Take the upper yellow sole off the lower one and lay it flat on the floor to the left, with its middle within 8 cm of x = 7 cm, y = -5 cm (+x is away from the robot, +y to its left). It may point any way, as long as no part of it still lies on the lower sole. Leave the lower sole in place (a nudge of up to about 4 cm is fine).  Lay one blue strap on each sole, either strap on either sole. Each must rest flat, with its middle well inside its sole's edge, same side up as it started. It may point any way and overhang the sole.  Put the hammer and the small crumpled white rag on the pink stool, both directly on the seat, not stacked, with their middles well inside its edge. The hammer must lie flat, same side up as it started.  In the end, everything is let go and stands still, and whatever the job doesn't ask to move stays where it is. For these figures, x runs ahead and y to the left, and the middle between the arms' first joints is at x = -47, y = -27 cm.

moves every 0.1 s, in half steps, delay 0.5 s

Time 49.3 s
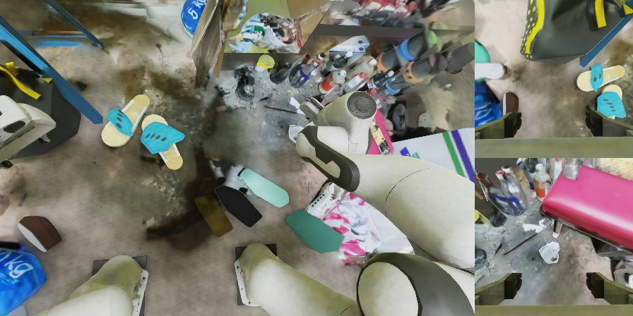C572 R613664322525594522570498428078e578552221 L400645281500600499570500571078e443546180

R514554546
R504520536
R500502528
R498498522
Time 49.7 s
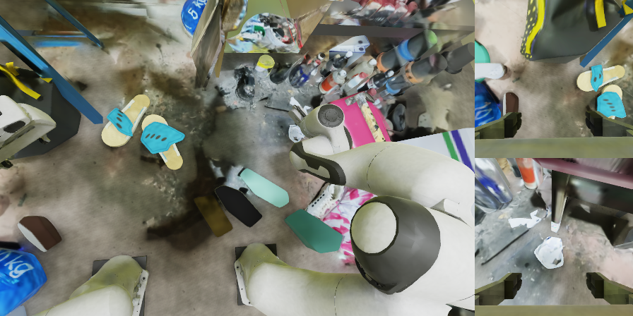C572 R613685325527594520564498423078e583559234 L400645281500600499570500571078e443546180

R498502516
R498504512
R498506508
R500506506
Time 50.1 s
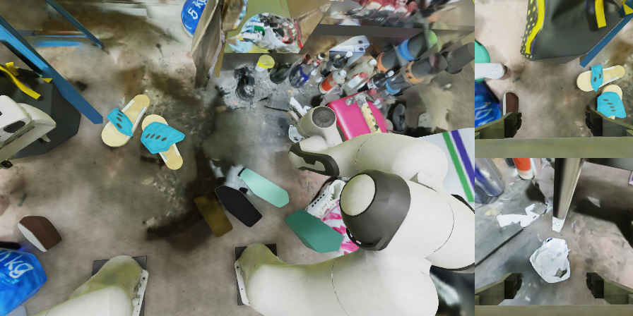C572 R616695329527594520563499422078e586567243 L400645281500600499570500571078e443546180

R500504502
hold
hold
hold
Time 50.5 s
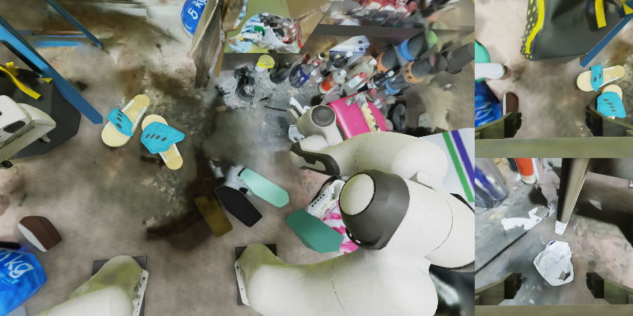C572 R616694331528594522563500422078e586567244 L400645281500600499570500571078e443546180

hold
R506518504
R512538508498496500500
R516558512
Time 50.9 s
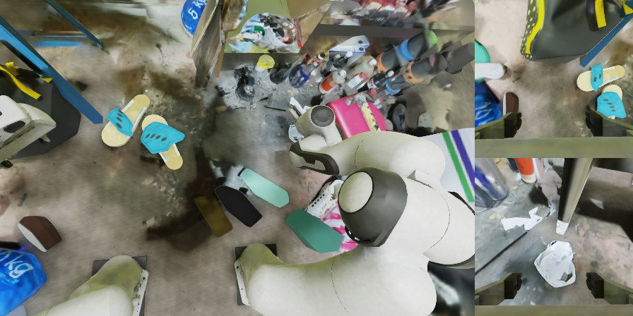C572 R616695332527594522563500422078e587569245 L400645281500600499570500571078e443546180

R520572516500496500500
R518568518
R516560518
R512546518
R510532518
R508522514
R506516512
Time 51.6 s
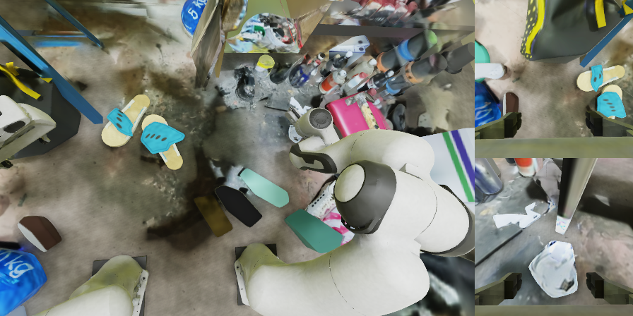C572 R618702332527594522564500423078e588572249 L400645281500600499570500571078e443546180

R504510508
R502506506
R502502504
hold
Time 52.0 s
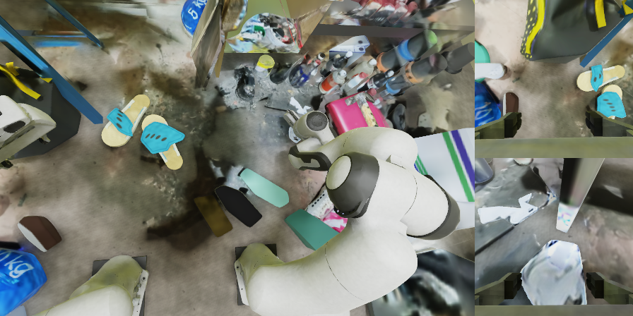C572 R619709334527594522564500423078e589578254 L400645281500600499570500571078e443546180

hold
hold
hold
hold
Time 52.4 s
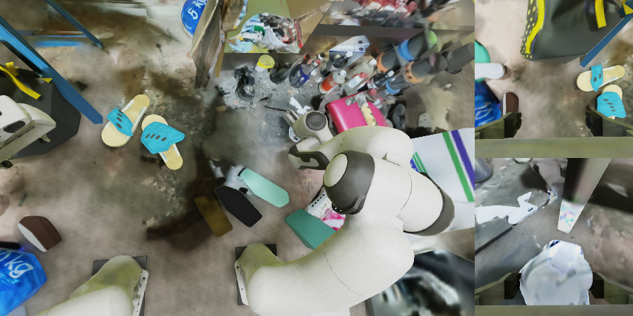C572 R620711335527594523564500423078e589579255 L400645281500600499570500571078e443546180

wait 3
R500500500500500500495
R500500500500500500495
R500500500500500500494
R498502498498500500494
R498502498498500500494
R498504496498500500494
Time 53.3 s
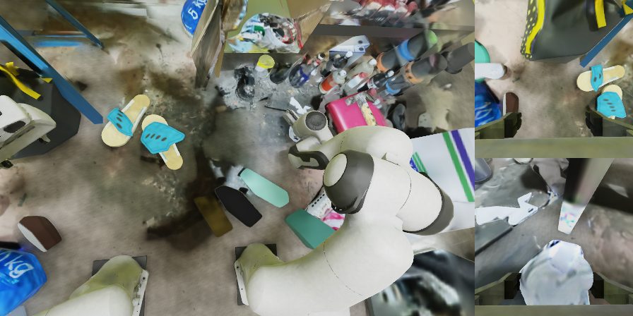C572 R620711335527594523564500423076e589580255 L400645281500600499570500571078e443546180

R498504496498500500494
R498504496498500500494
R498502496498500500494
R500500498498500500495
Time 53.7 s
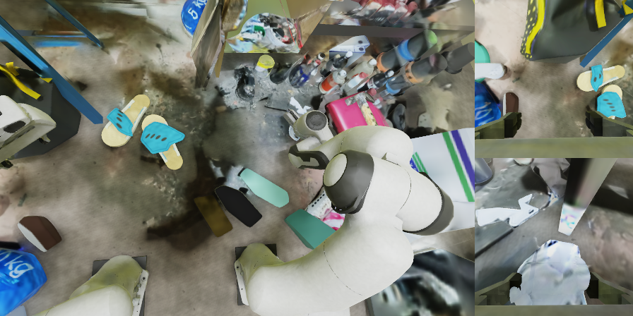C572 R620710335527593523564500423067e589580255 L400645281500600499570500571078e443546180

R500498500500500500494
R500496500500500500495
R500496500500500500494
R500496500500500500494
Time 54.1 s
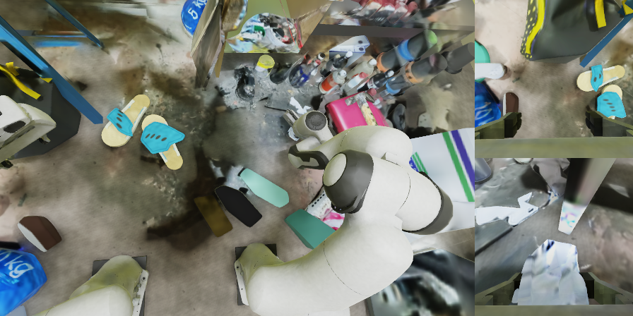C572 R620711335527594523564500423054e589580255 L400645281500600499570500571078e443546180

R500496500500500500495
R500496500500500500494
R500496500500500500495
R500496500500500500494
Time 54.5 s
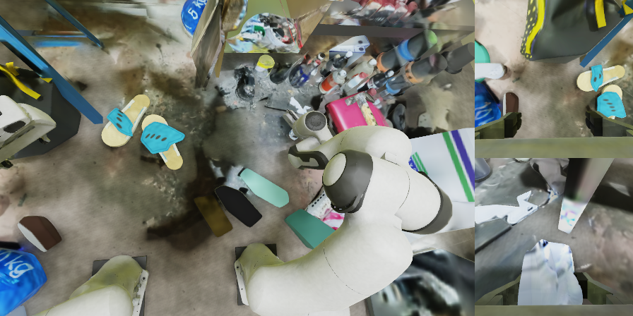C572 R620711335527594523564500423046e589580255 L400645281500600499570500571078e443546180

R500496498500500500495
R500498498500500500495
R498492496500500500507
R496486496
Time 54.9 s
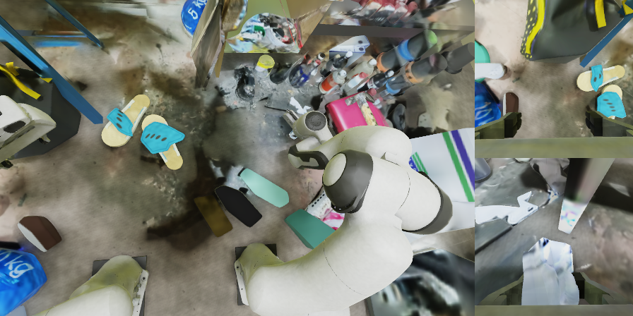C572 R620711335527594523564500423040e589580255 L400645281500600499570500571078e443546180

R490470490
R484456484
R462432462496508500494
R443410445496516500495
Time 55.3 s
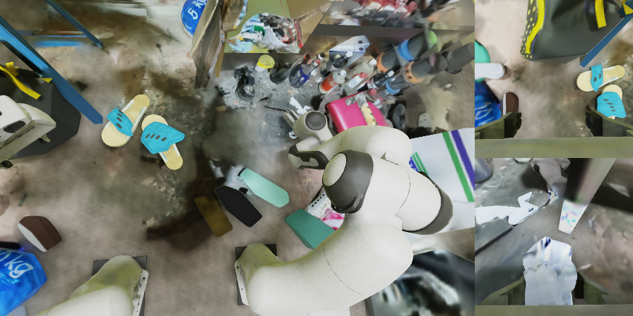C572 R620711335527594523564500423039e589580255 L400645281500600499570500571078e443546180

R429372431498518502494
R421344421498518500494
R439320419500504500495
R461308420500492500494
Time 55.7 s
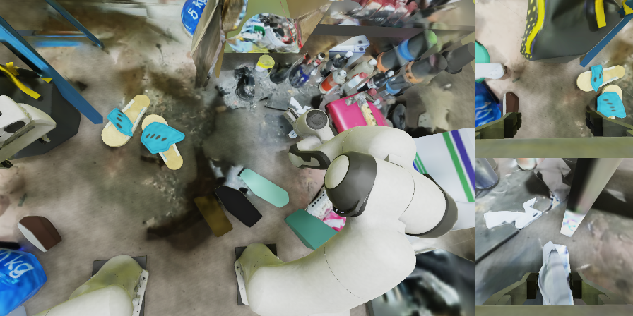C572 R618707335527593524564501423032e587575252 L400645281500600499570500571078e443546180

R495310426498474500495
R523318432498462500494
R551338442498452500495
R542390456500462498495
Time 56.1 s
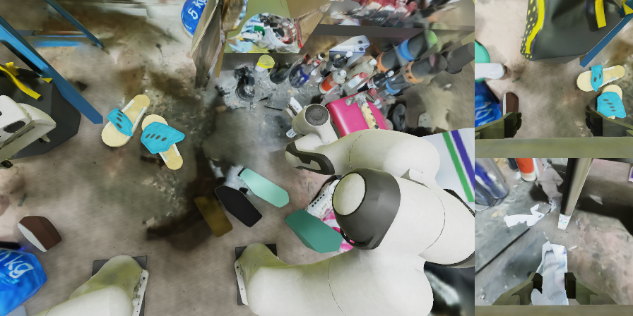C572 R608688329528594521559500419024e582563239 L400645281500600500570500571078e443546180

R550402466500458498494
R564416479500450500495
R556440485500460500495
R578434491500454500495
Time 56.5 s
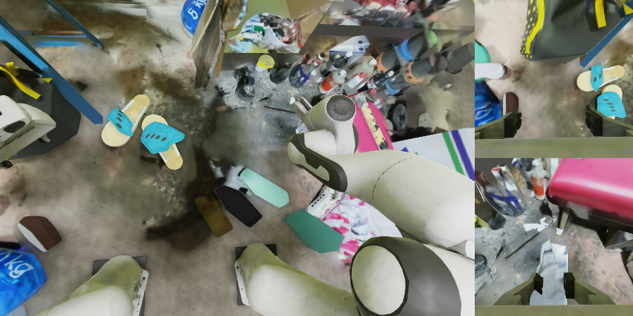C572 R609661323524594525571501429020e575551219 L400645281500600500570500571078e443546180

R604446503500448498500
R632452513500440500500
R646480521500442498500
R648508529500446498500
